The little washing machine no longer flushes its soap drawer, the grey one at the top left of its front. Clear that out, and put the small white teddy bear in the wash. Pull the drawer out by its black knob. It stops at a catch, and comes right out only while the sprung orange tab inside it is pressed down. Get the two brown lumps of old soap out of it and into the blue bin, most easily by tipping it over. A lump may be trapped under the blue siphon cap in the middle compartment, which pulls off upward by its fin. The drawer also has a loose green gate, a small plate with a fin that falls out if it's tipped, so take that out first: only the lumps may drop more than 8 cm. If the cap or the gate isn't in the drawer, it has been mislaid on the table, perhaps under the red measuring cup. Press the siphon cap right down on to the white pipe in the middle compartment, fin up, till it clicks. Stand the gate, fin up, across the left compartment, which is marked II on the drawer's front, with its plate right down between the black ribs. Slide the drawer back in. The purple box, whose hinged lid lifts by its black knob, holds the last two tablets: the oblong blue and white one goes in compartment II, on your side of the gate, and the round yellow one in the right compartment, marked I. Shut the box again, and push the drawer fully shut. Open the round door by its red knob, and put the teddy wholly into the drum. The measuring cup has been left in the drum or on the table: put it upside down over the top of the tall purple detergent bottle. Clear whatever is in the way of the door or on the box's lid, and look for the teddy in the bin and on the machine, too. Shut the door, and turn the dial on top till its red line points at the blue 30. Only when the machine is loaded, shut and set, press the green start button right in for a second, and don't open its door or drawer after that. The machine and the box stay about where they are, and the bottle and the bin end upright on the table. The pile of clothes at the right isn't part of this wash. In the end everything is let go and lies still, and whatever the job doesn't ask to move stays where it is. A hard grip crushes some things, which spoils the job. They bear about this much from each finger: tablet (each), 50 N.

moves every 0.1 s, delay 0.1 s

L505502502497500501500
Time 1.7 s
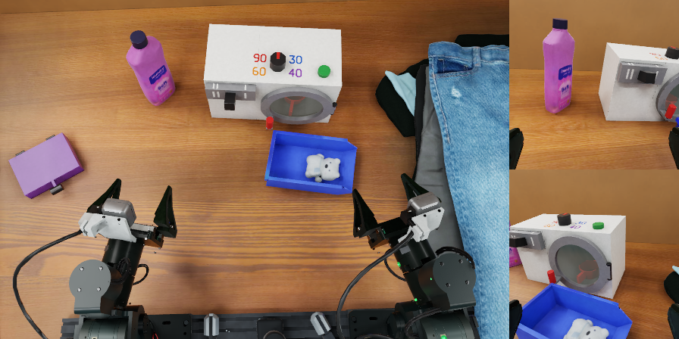C571 R550679306469502595595509531091 L447679307516508598598488485092

L510505505495500502500
L520509511489499503489
L525509515486497505489
L513501512491494504495
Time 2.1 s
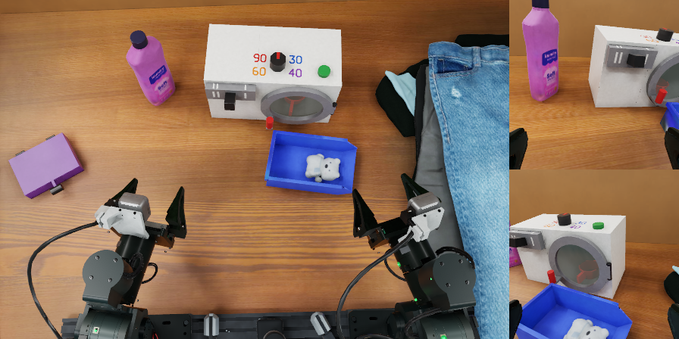C571 R550679306469502595595509531091 L458686309523525594597490479082

L509498515492491504491
L515496518491492503491
L519497518490494503500
L520499519490494503491
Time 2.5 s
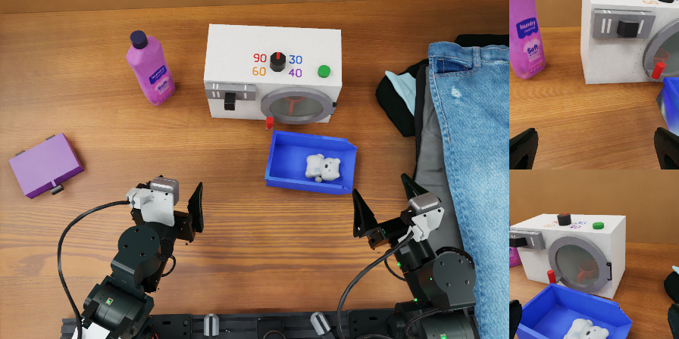C571 R550679306469502595595509531091 L463689312519539590598494482073

L524498520489494502491
L523496519491495501500
L525499519490495501491
L528503519488495502491
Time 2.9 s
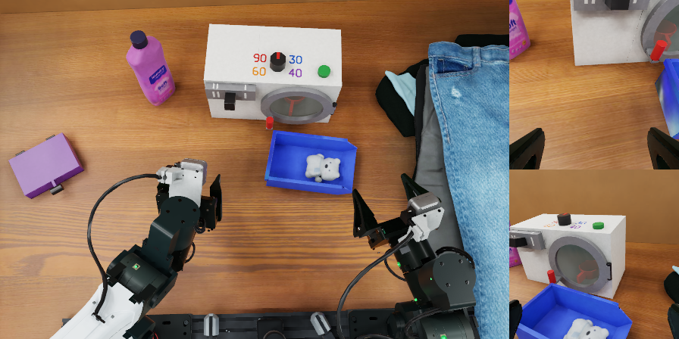C571 R550679306469502595595509531091 L471693316514554583599497485061

L527499518490496501500
L529500519490496501491
L532502520488497501491
L530502518490497501500
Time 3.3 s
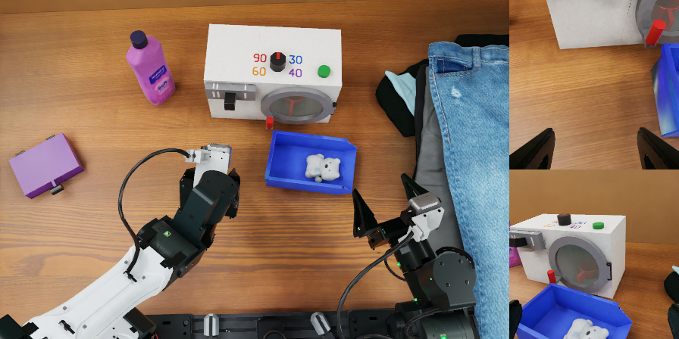C571 R550679306469502595595509531091 L480697321509569572599501486049

L532503518489498500491
L534504518488498501491
L534504518489499500500
L532504515491499499493
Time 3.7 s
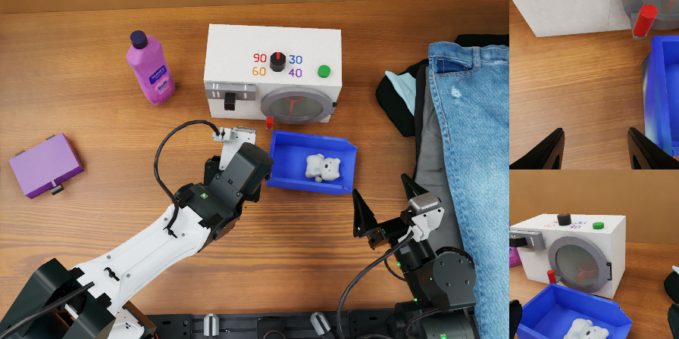C571 R550679306469502595595509531091 L490701326504580559599505487039

L527503512492499499493
L525502511493499499500
L521502510494500499500
L519501509495500498500
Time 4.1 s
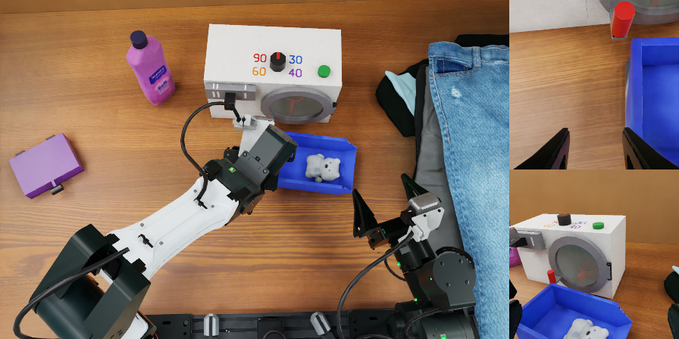C571 R550679306469502595595509531091 L495703328502585553599505487034

L516501507497500498500
L514501506497500499500
L513501505497500499500
L515501506497500499500
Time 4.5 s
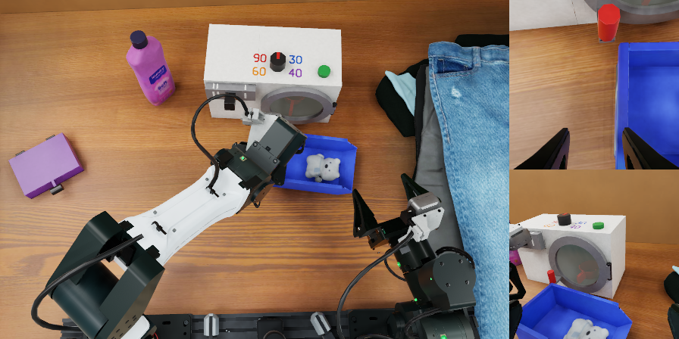C571 R550679306469502595595509531091 L498704329502587549599505487034

L515501506496500499500
L513501505
L510500505
L508500503
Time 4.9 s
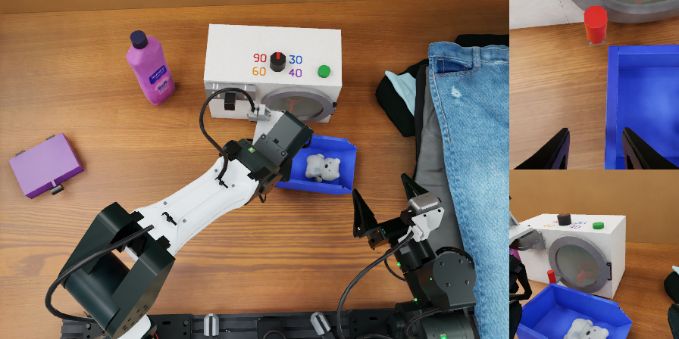C571 R550679306469502595595509531091 L500704330502589546599505487034

L507500503
L506500503
L506499503
L505499502
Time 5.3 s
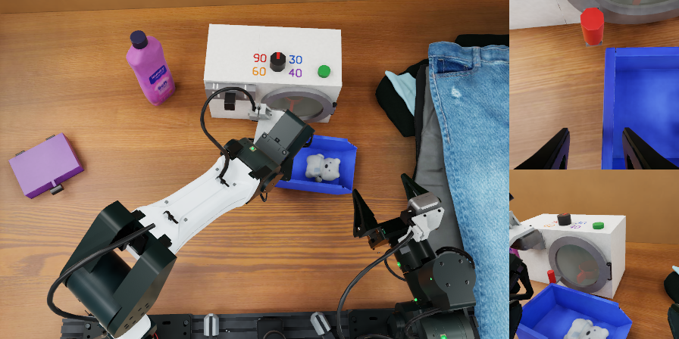C571 R550679306469502595595509531091 L501704331502589546599504487034

L504499501
hold
hold
hold
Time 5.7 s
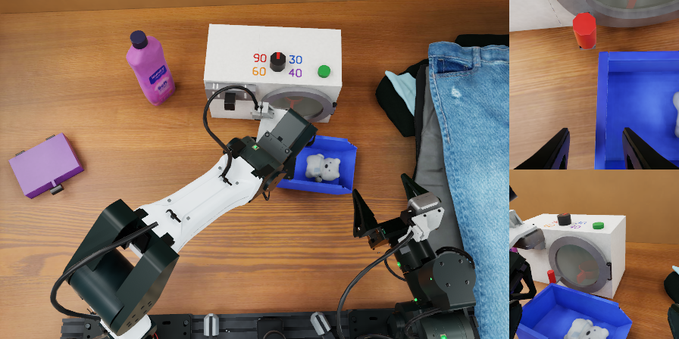C571 R550679306469502595595509531091 L502704331503589546599504487034

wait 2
L501503501
L502506501
L503512502
L504515503
L502517502
L499518500
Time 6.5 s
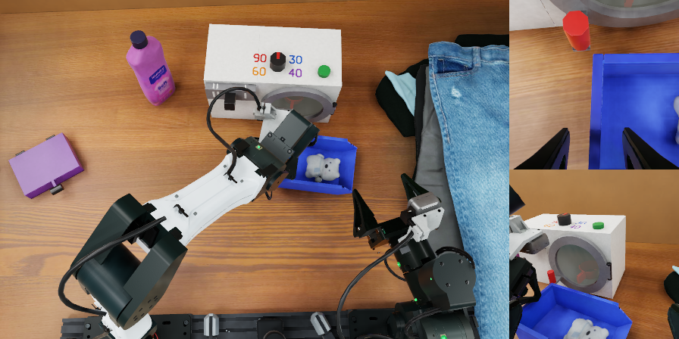C571 R550679306469502595595509531091 L504707332503589546599503487034

L497518498
L495519496
L494519495
L494518496
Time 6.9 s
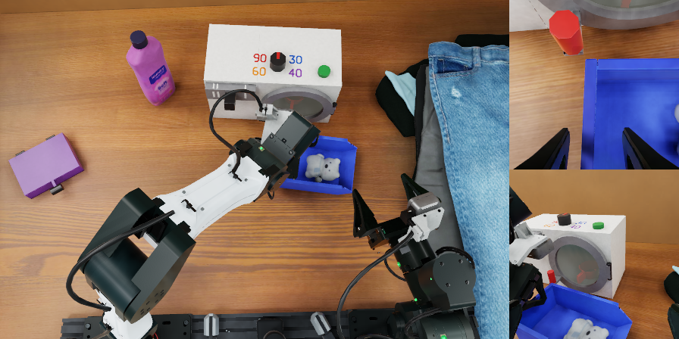C571 R550679306469502595595509531091 L504710333504588547599503487034

L494518496
L493517496
L493514495
L493511495
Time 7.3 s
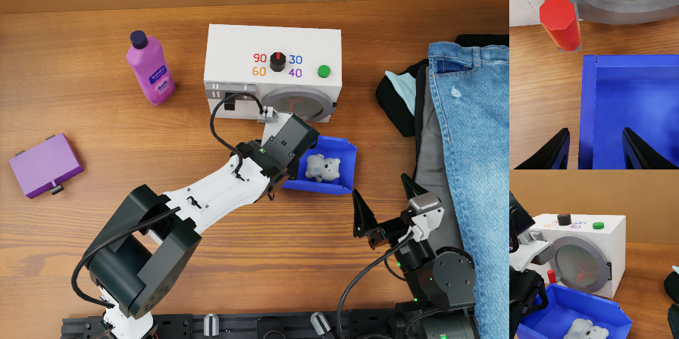C571 R550679306469502595595509531091 L504713333504588547599503487034

L493509496
L494509496
L494509496
L495507497
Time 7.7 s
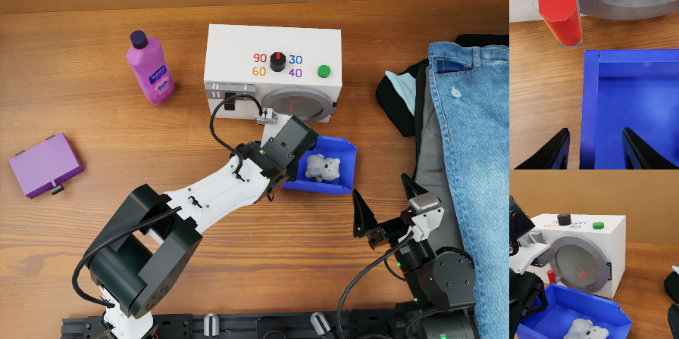C571 R550679306469502595595509531091 L504714333503589546599503487034

L496504498
L498502499
hold
hold
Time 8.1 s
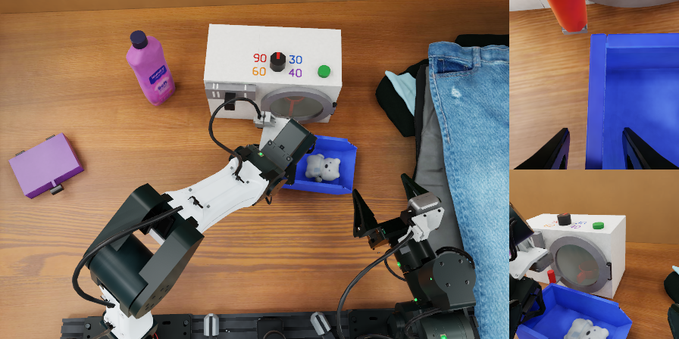C571 R550679306469502595595509531091 L503715332503589546599504487034

hold
L500499500501499500466
L500499500501499500466
L500499500500499500490
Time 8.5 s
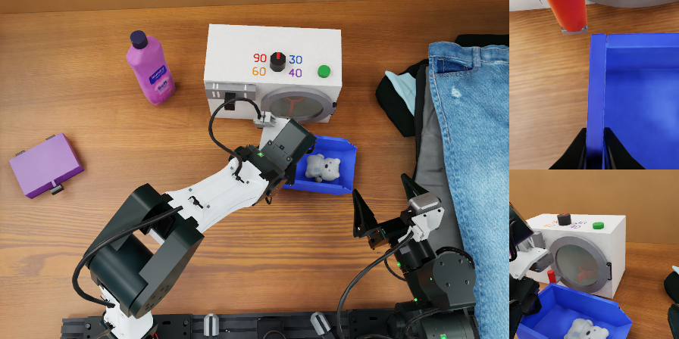C571 R550679306469502595595509531091 L503716332503589546599504487008

L499499501500499500493
L500499501500499500493
L500499501500499500493
hold
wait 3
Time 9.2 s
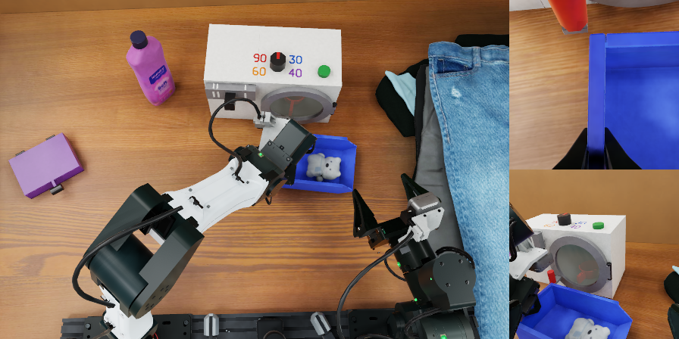C571 R550679306469502595595509531091 L503716332503589546599504487008

hold
hold
hold
hold
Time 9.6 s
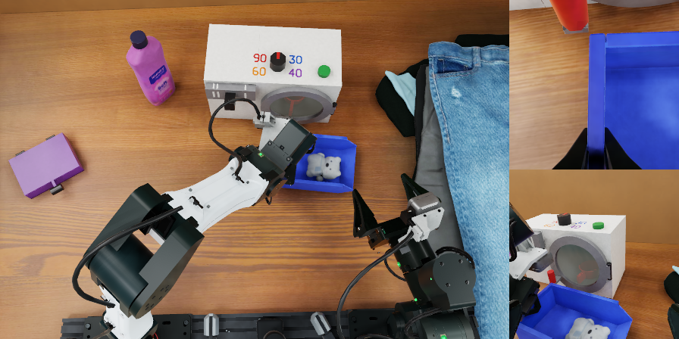C571 R550679306469502595595509531091 L503716332502589546599504487008

hold
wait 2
L500494500
L500490498
L498481495
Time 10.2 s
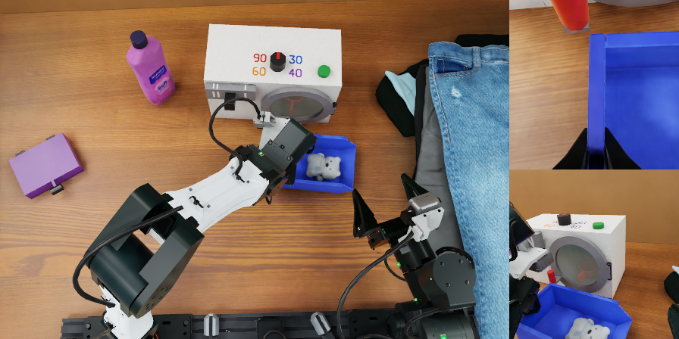C571 R550679306469502595595509531091 L503715332502589545599504488008

L496472493502501500493
L486467492503504499493
L478465493504506498493
L469473496504508497493
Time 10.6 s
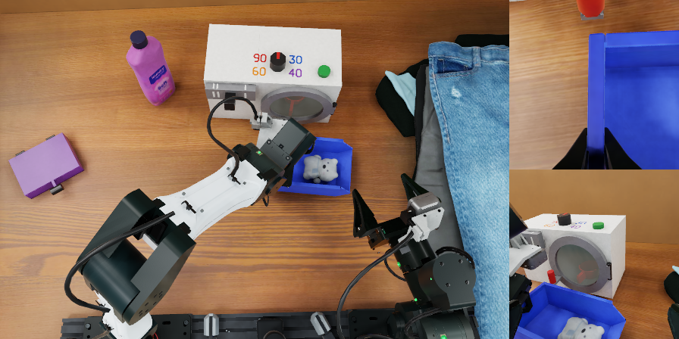C571 R550679306469502595595509531091 L499710329500590544599506487008

L459484499503509497493
L462492499501510498493
L464493499501512498493
L467492501502514497493
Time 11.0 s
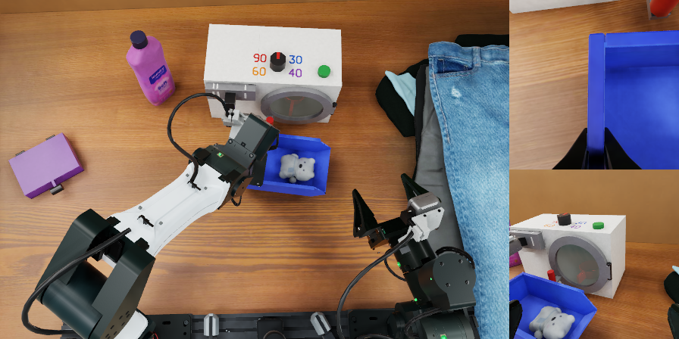C571 R550679306469502595595509531091 L483709329502590544598506482008

L469491502502513497493
L468491502502514497493
L468492502502515496493
L470492501503514496493
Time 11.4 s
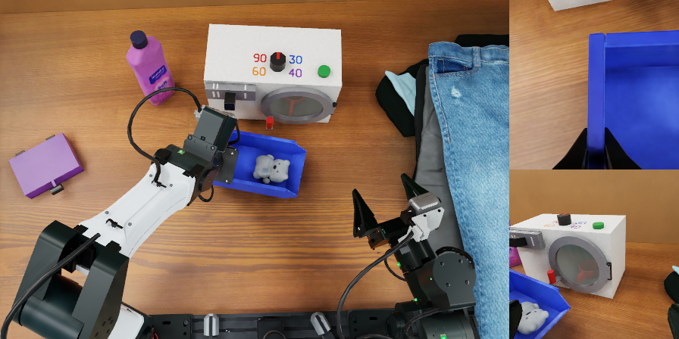C571 R550679306469502595595509531091 L471709331504591542597506477008

L470491502503515496493
L470491503503516496493
L472491503504515496493
L472492502504516496493
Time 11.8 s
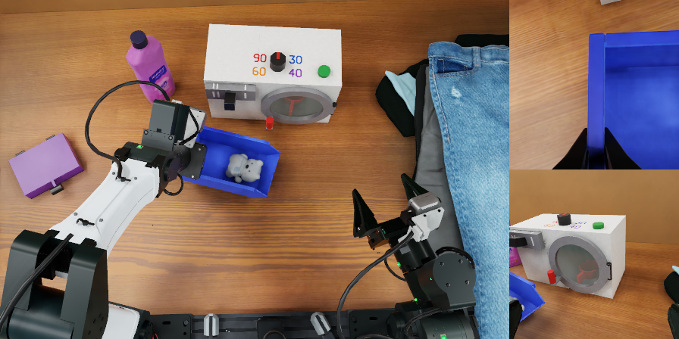C571 R550679306469502595595509531091 L457709334508591541595505471008

L472492502503517496493
L474492503503516496493
L479491506504515496493
L486490510505514496493
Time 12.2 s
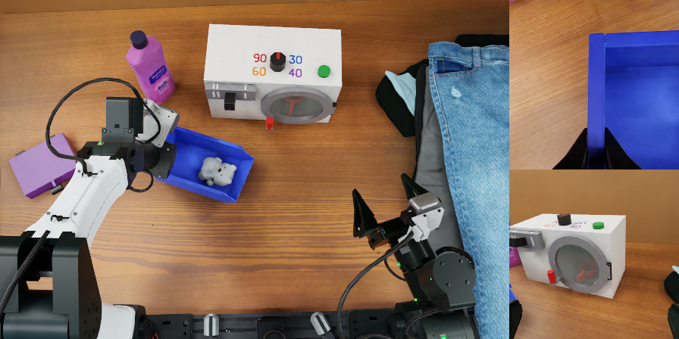C571 R550679306469502595595509531091 L445709334512591539593504463008

L489491509505513496493
L492491507505511496493
L494491507505510496493
L497491506504509496493
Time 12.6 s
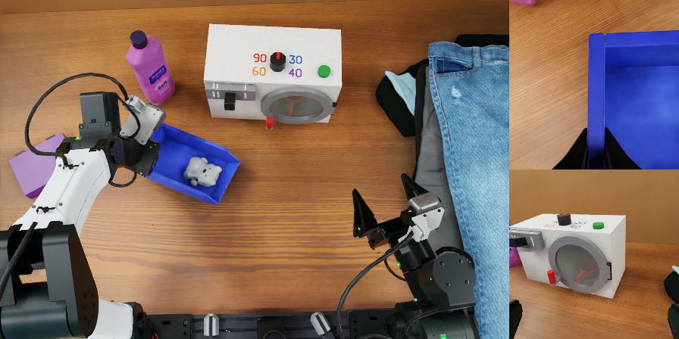C571 R550679306469502595595509531091 L439709336515591539590504457008

L499492506504508496493
L499492506504507496493
L498491506504506496493
L497491506504506496493
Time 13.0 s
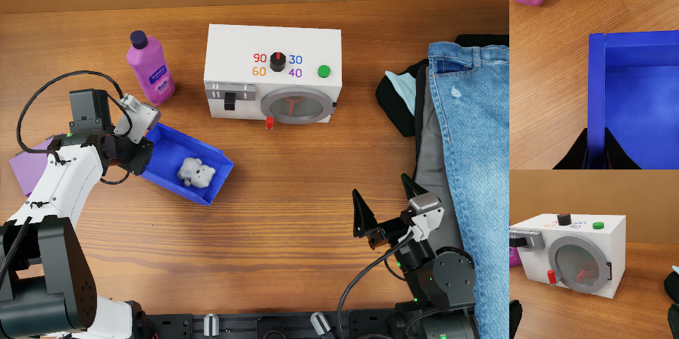C571 R550679306469502595595509531091 L437709336516591538589504454008

L498491506504505496493
L501492505504505496493
L504492505504505496493
L505492504504504495493
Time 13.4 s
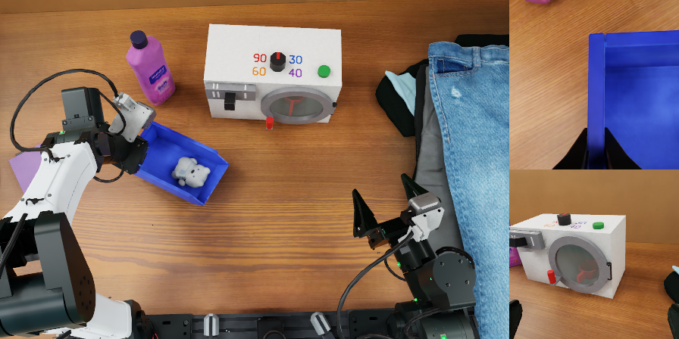C571 R550679306469502595595509531091 L435709337516591538588504452008

L505491504504504495493
L505491504504503496493
L505492504504503496493
L504492503503503496493
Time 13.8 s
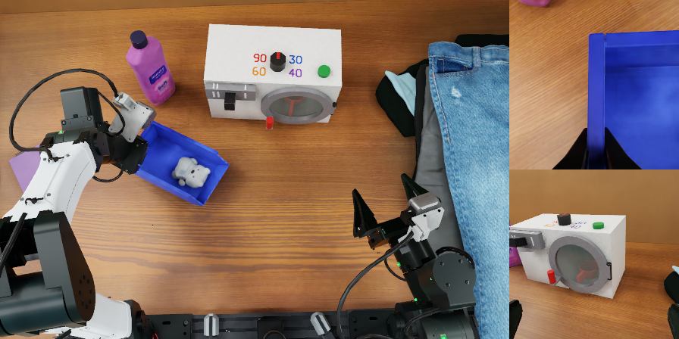C571 R550679306469502595595509531091 L436709337519590539587503451008

L503493503503502497493
L502494503502501499493
L502497501
L500497501
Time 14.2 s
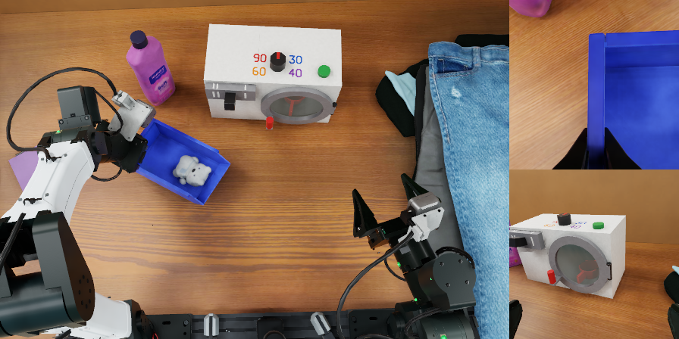C571 R550679306469502595595509531091 L436708338521589540586502450008

L500498500
L500498500
L500498500
L500498500
L500498500
L500498500
L500498500
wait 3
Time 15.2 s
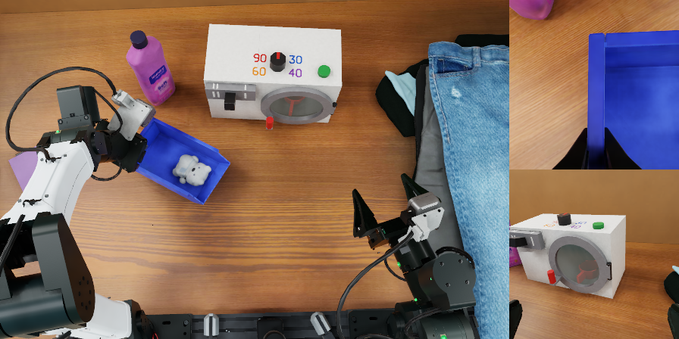C571 R549679306469502595595509531091 L436707338521589541586502450008

hold
R495503505498500499500 L500511500
R489507509496500498500 L500523500
R481514517493501497488 L500525498
R479518523491504495488 L501530489495500499493
R483521523490506494494 L501530488493500499493
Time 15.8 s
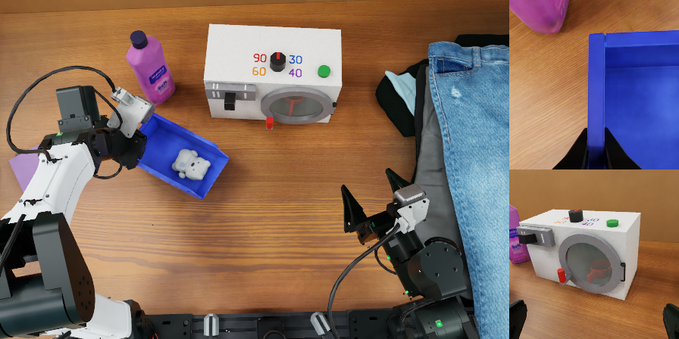C571 R541683310463507593593508536080 L436708341520587545586506450008

R486519524490508494489 L502528490494500499493
R483506527493508496489 L502527490494500499493
R478503530494507497495 L502527489494500499493
R486498522497506499500 L502526489494500499493
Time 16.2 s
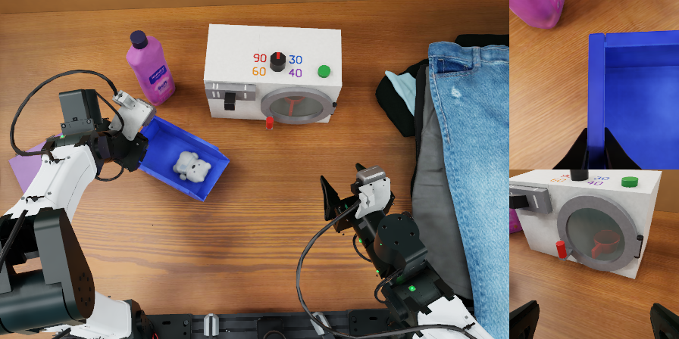C571 R533694317468527591595503532070 L436710341520587545586506450008

R485500522496506499489 L502524489494500499493
R480498525496505499489 L502522490494500499493
R472501530495504499495 L502521490494500499493
R481497523498504500500 L502521490494500499493
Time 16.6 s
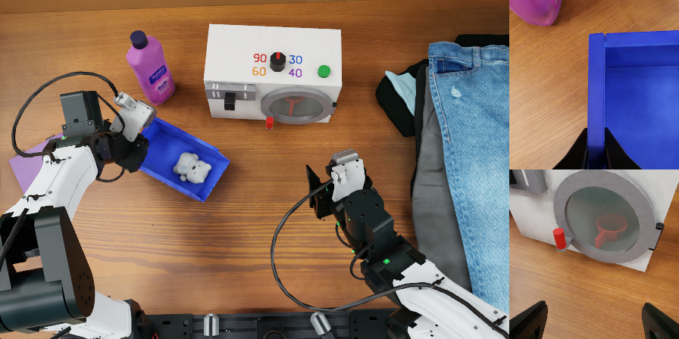C571 R527698322472536589595501530059 L436711340520587545586505450008

R480499523497504500489 L501517491495500499493
R476501525496504500489 L501509495
R470505529494503499495 L500503499
R479502521496503500500
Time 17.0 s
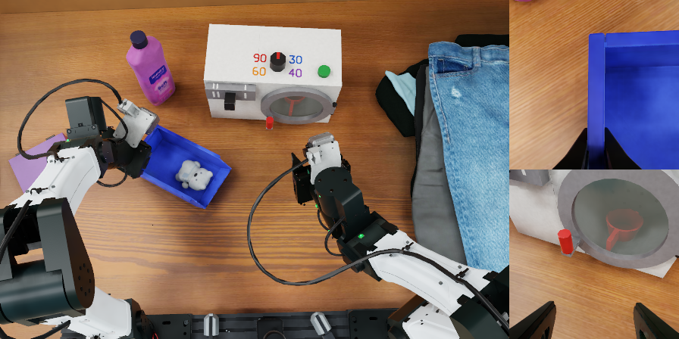C571 R520702329474544586596499529049 L436716338521589541586502450008

R481500520497503500491
R482500519497503500491
R481501519497503500500
R483500516498503500500
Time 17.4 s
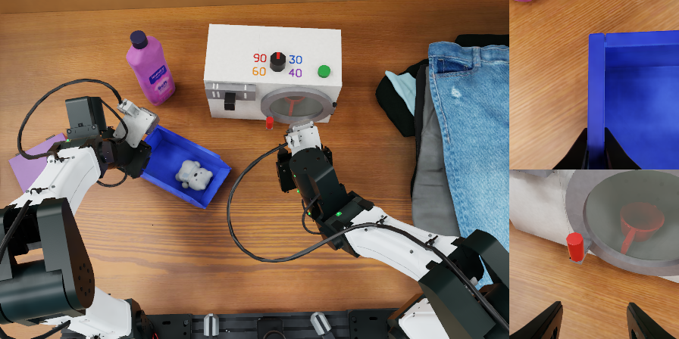C571 R514705334476551583596498528041 L436716338521589541586502450008

R485499514499503500500
R488497512499502501500
R491496511
R491496510500502501500
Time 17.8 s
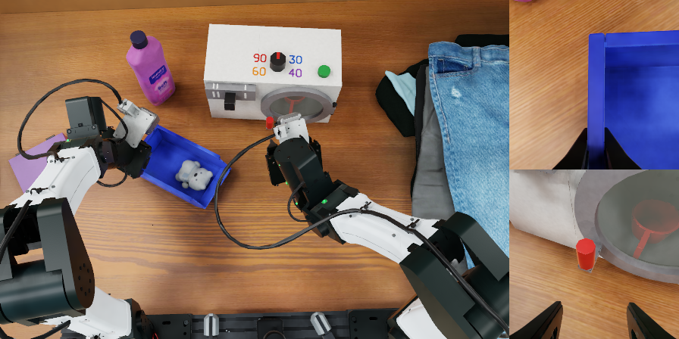C571 R511707336478554581596497528041 L436716338521589541586502450008

R490497510
R490498510499502500500
R490498510
R492496509
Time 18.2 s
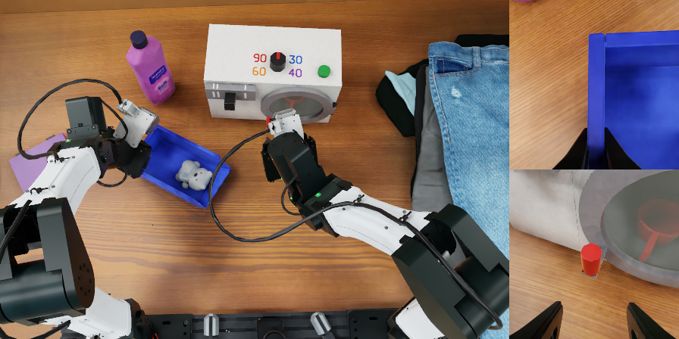C571 R509708338479556580596497528041 L436716338521589541586502450008

R494495506
R496494505
R496493505
R496493505
R496493505
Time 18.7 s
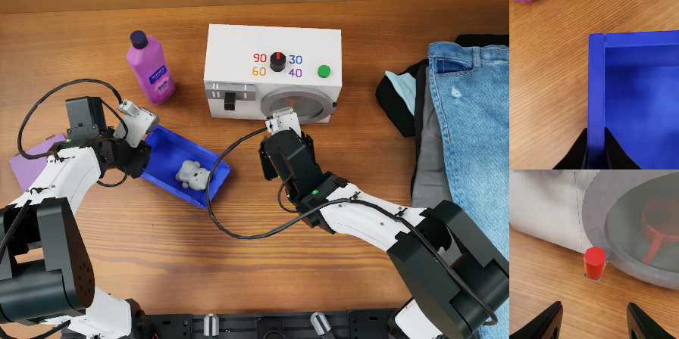C571 R509708339479556580596497527041 L436716338521589541586502450008

R497495504
R499498502
hold
hold
